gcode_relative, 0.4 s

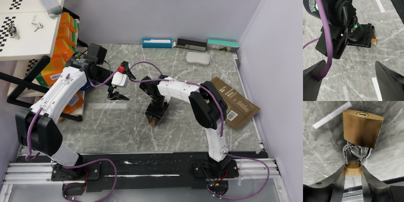R 237 -38 25, -8 -3 -100, -49 -87 7, 29. L 275 66 251, -11 -90 -43, -90 27 -33, 88. Camera -202 26 943, 51 -5 -86, -3 -100 4

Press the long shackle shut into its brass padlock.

T1 G91 G1 X-3.6 Y1.0 Z-4.9 A-0.4 B-0.5 C-0.1 S0.0
T2 G91 G1 X0.0 Y0.0 Z0.0 A0.0 B0.0 C0.0 S88.1
